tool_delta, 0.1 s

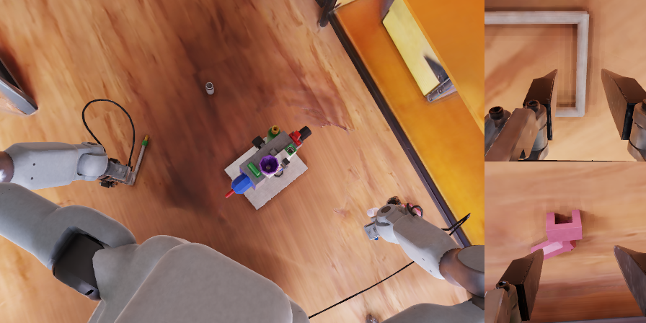R 520 1348 131, 41 88 22, -42 -3 91, 55. L -416 1361 240, -3 100 3, -25 2 -97, 33. Camera 1427, 0 98 21, 100 0 0

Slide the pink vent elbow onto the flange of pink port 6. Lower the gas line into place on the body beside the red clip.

R496493505501497497501 L500502501500500500499
